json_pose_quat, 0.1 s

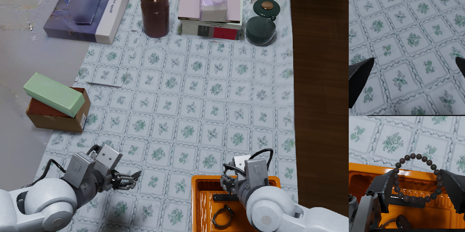R 453 -104 104, 54 14 -83, 26 -97 0, 58. L 419 199 172, 64 -30 -71, -43 -91 0, 98. Camera 92 20 1015, 50 7 -86, 14 -99 0
{"right": {"position": [0.453, -0.104, 0.104], "rotation": [0.037, -0.947, -0.126, -0.292], "gripper": 0.058}, "left": {"position": [0.419, 0.199, 0.172], "rotation": [0.083, 0.902, -0.202, 0.373], "gripper": 0.098}}

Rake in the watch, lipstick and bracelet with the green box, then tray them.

{"right": {"position": [0.398, -0.131, 0.113], "rotation": [0.031, -0.955, -0.105, -0.277], "gripper": 0.048}, "left": {"position": [0.419, 0.199, 0.173]}}
